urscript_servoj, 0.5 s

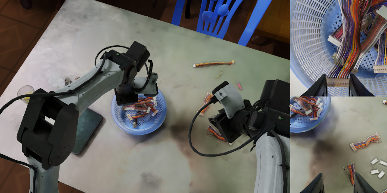R joints -18 69 59 -61 -30 -53, 262 -229 187, 43 38 -82, 65 -76 -2, 36. L joints -29 120 92 -57 -3 49, 369 34 59, 11 0 -99, -97 -20 -10, 27. Camera 0 -42 872, 42 2 -91, 4 -100 0
servoj([-0.3195, 1.1995, 1.0285, -1.0657, -0.5190, -0.9281]) # right
rq_move(163) # right
servoj([-0.5076, 2.0863, 1.6006, -0.9914, -0.0508, 0.8612]) # left
rq_move(186) # left

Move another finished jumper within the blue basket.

rq_move(162) # right
servoj([-0.5048, 2.1162, 1.5614, -0.9261, -0.0077, 0.8632]) # left
rq_move(205) # left
